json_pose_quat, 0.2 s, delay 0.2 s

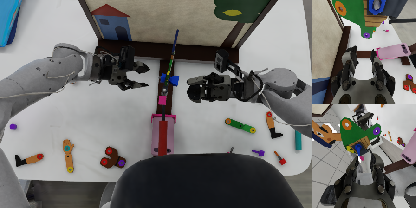R 382 -65 265, 5 99 -13, -50 -9 -86, 36. L 426 68 192, -6 -93 -37, -100 5 3, 36. Camera 193 31 1072, 17 0 -99, 1 -100 0
{"right": {"position": [0.382, -0.065, 0.265], "rotation": [0.642, -0.721, 0.213, 0.152], "gripper": 0.036}, "left": {"position": [0.426, 0.068, 0.192], "rotation": [0.414, 0.576, -0.594, 0.378], "gripper": 0.036}}

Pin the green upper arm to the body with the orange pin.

{"right": {"position": [0.380, -0.081, 0.248], "rotation": [0.608, -0.765, 0.151, 0.149], "gripper": 0.037}, "left": {"position": [0.429, 0.119, 0.169], "rotation": [0.377, 0.622, -0.583, 0.362], "gripper": 0.035}}
